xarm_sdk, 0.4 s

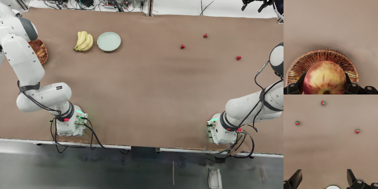R 524 -537 478, -12 3 -99, -4 -100 -2, 84. L 567 965 96, 1 -1 -100, 41 -91 2, 70. Camera -263 25 1120, 37 1 -93, 6 -100 1
right.set_servo_cartesian([524.3, -537.1, 478.2, -178.6, 6.7, -2.0])
right.set_gripper_position(844)
left.set_servo_cartesian([566.7, 965.3, 95.7, 179.1, -0.5, 24.3])
left.set_gripper_position(700)

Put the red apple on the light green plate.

right.set_gripper_position(850)
left.set_servo_cartesian([560.5, 962.3, 101.0, 179.9, 0.4, 24.5])
left.set_gripper_position(299)
